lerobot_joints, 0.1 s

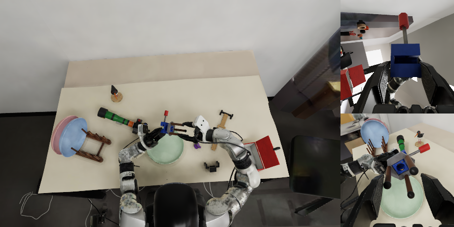R joints -57 -57 13 -10 73 59 30, 322 -47 241, 36 85 -38, 88 -44 -15, 52. L joints -41 15 12 38 -90 70 -40, 344 36 192, 38 -76 53, -19 50 85, 41. Camera 29 24 1023, 43 -3 -90, -3 -100 1
{"right_j1.pos": -56.7, "right_j2.pos": -57.5, "right_j3.pos": 13.3, "right_j4.pos": -9.6, "right_j5.pos": 72.5, "right_j6.pos": 59.1, "right_j7.pos": 29.6, "right_grip.pos": 62, "left_j1.pos": -40.6, "left_j2.pos": 14.8, "left_j3.pos": 11.6, "left_j4.pos": 37.7, "left_j5.pos": -90.1, "left_j6.pos": 69.9, "left_j7.pos": -39.5, "left_grip.pos": 48}

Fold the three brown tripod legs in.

{"right_j1.pos": -55.1, "right_j2.pos": -60.2, "right_j3.pos": 11.1, "right_j4.pos": -11.8, "right_j5.pos": 73.8, "right_j6.pos": 59.5, "right_j7.pos": 30.1, "right_grip.pos": 62, "left_j1.pos": -40.6, "left_j2.pos": 14.8, "left_j3.pos": 11.6, "left_j4.pos": 37.7, "left_j5.pos": -90.1, "left_j6.pos": 70.0, "left_j7.pos": -39.6, "left_grip.pos": 0}
